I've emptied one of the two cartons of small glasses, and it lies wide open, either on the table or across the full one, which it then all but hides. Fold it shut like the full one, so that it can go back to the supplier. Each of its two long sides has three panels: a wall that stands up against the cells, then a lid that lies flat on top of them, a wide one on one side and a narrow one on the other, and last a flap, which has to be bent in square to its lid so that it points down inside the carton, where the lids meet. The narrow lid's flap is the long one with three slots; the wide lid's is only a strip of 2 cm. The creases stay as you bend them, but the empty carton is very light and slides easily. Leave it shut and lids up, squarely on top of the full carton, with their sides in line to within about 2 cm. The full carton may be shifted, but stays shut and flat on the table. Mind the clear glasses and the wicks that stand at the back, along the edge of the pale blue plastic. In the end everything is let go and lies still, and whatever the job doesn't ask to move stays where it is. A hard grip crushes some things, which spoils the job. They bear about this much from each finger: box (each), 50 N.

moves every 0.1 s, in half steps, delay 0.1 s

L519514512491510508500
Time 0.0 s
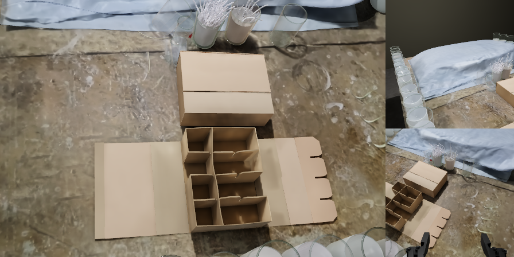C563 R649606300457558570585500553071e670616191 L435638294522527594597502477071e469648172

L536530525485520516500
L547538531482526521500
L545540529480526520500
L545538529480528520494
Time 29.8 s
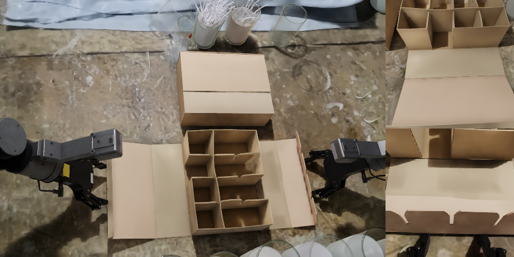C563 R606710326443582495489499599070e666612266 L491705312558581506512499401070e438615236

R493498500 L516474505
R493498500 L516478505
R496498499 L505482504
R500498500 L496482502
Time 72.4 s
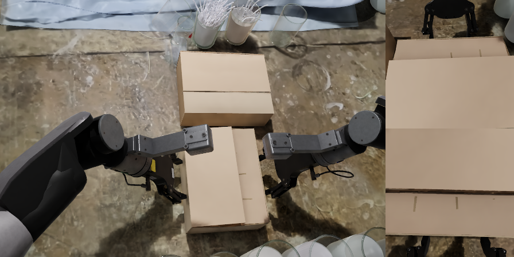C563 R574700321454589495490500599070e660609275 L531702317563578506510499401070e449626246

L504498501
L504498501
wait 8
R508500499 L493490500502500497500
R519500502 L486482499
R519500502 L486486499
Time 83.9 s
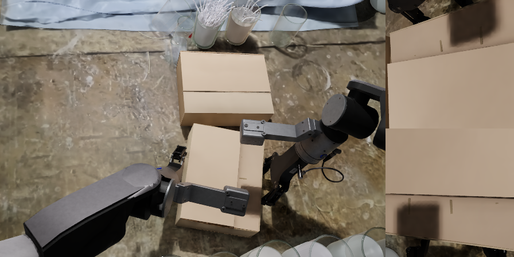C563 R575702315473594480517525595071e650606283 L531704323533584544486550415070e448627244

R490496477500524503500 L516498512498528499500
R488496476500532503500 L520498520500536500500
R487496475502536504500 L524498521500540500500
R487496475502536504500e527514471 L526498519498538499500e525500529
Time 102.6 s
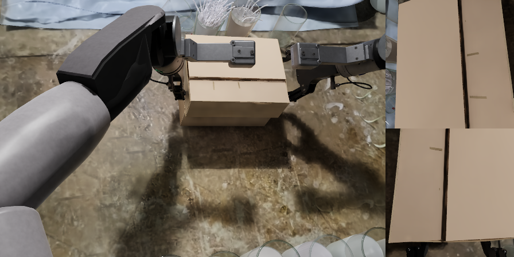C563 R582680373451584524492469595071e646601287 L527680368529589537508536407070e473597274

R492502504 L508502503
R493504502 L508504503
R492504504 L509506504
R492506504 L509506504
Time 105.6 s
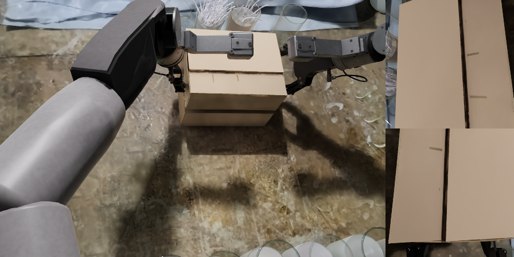C563 R583683378451584524492469595071e639603290 L527683374529589537508536407070e479600277

R505518494 L499518492
R517508498 L486508492
R524502501 L476502495
R528492503 L475490496
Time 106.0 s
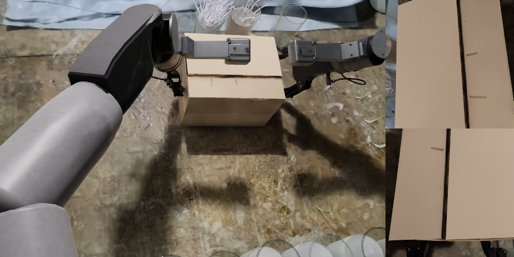C563 R582684377450583522490469594071e640604290 L527685373530588536507536407070e478601276

R530484503 L476480495
R526474505 L479476494
R524472505 L479476494
R522474504 L481480496
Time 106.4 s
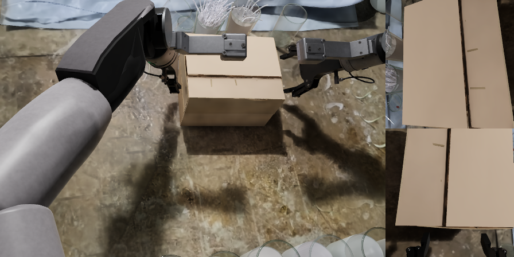C563 R586681377450584522490469595071e642603289 L524681372530588536507536407070e475598275

R524476501 L480480493
R526476499 L480480490
R527474498 L478478489
R525474497 L477478487
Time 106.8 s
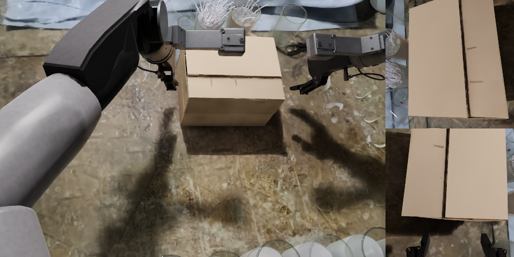C563 R588676376450584522490469595071e645600288 L522676371530588536507536407070e471595274

R524476498 L480480487
R519486502 L486490492
R514496505 L491500496e492508497
R511500506 L492506497e495512496
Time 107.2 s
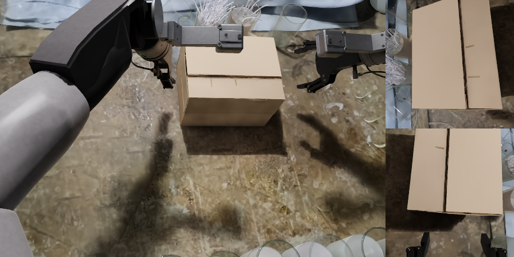C563 R590672375449583522490469595071e648598286 L520672369530588537507536407070e468593272

R511500506 L492508497
R512502504 L491508496
R512500504 L490508497
R509500504 L491506498
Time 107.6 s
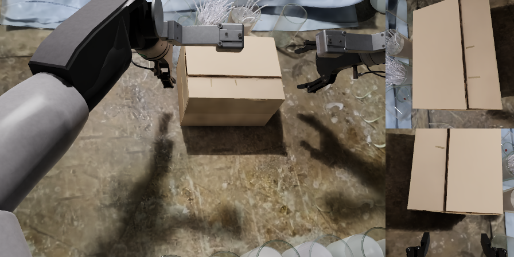C563 R590673375450584522490469595071e648598286 L520672369530588537508536407070e468594272

R505500504 L497506498
R503502502 L496504499
L497502500
hold
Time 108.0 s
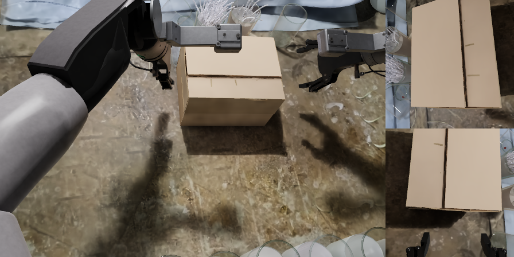C563 R591672375450584523491469595071e648598286 L519673369530588536508535407070e468594272

hold
hold
hold
hold
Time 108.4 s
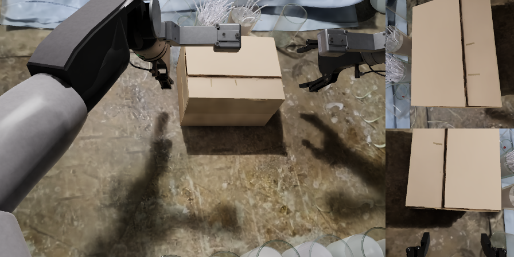C563 R591672375450584523491469595071e648598286 L519673369530588536509535407070e468594272

hold
hold
hold
hold
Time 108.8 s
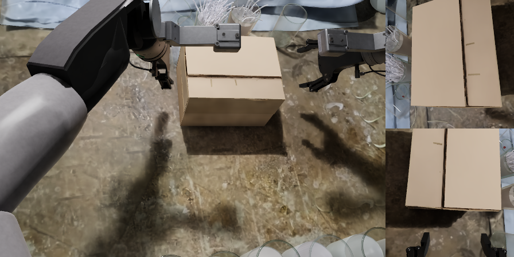C563 R592672375450584523491469595071e648598286 L519673369530588536509535407070e468594272

hold
hold
hold
hold
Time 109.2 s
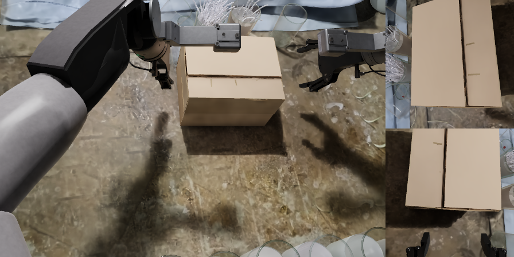C563 R592672375450584523491469595071e648598286 L519673369530588536509535407070e468594272

done
